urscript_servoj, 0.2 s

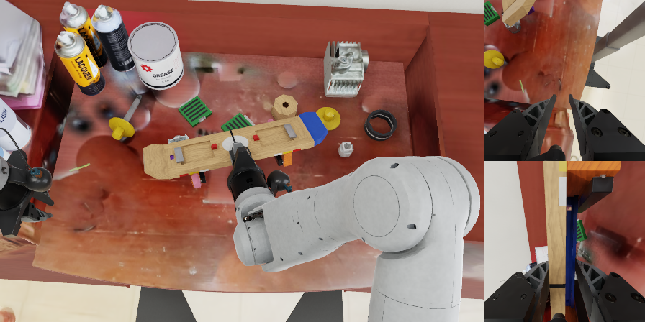R joints -150 90 120 -118 -95 -25 55, 483 22 102, 84 27 -47, -45 -11 -88, 31. L joints 100 60 -67 -109 -68 -7 -55, 311 358 181, 0 -17 -98, -99 -17 3, 28. Camera 103 -12 972, 38 2 -93, 6 -100 0
servoj([-2.6109, 1.5715, 2.0924, -2.0649, -1.6534, -0.4294, 0.9617]) # right
rq_move(159) # right
servoj([1.7508, 1.0484, -1.1754, -1.9046, -1.1911, -0.1224, -0.9539]) # left
rq_move(167) # left

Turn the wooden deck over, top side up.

servoj([-2.7200, 1.6452, 2.1333, -2.0425, -1.5248, -0.5105, 1.0848]) # right
rq_move(255) # right
rq_move(166) # left
